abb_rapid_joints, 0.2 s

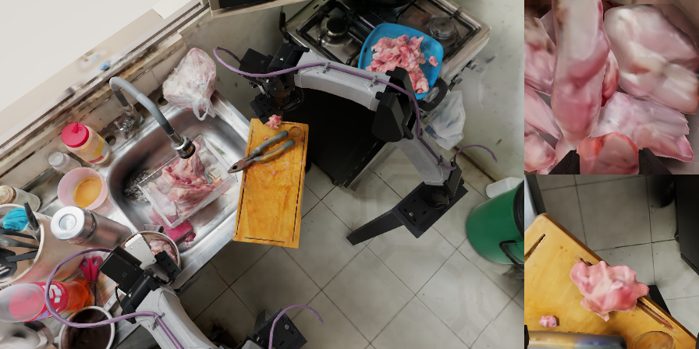R joints 24 139 130 -74 4 28, 460 -120 223, 13 -2 -99, -8 -100 1, 78. L joints 15 87 52 -36 5 14, 310 380 212, 33 1 -94, 1 -100 0, 24. Camera 114 193 1064, 25 -19 -95, -63 -77 -1
T_ROB_R: MoveAbsJ [23.7,138.9,129.6,-74.3,4.0,28.0], vmax, fine, tool0;
T_ROB_R: g_MoveTo 78.2;
T_ROB_L: MoveAbsJ [15.2,86.9,51.6,-36.1,4.7,14.0], vmax, fine, tool0;
T_ROB_L: g_MoveTo 24.1;

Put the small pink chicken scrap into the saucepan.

T_ROB_R: MoveAbsJ [23.7,139.0,129.7,-74.3,4.0,28.0], vmax, fine, tool0;
T_ROB_R: g_MoveTo 78.1;
T_ROB_L: MoveAbsJ [15.5,86.2,51.7,-35.4,5.7,14.9], vmax, fine, tool0;
T_ROB_L: g_MoveTo 0.0;
